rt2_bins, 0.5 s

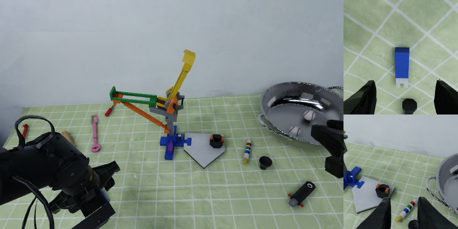R 234 -218 277, 87 27 -42, 30 -96 0, 20. L 233 220 84, 23 13 -96, -61 79 -3, 48. Camera 13 14 547, 71 4 -70, 0 -100 -7

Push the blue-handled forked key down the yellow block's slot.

0 128 128 128 128 128 128 203 132 127 101 130 129 128 154
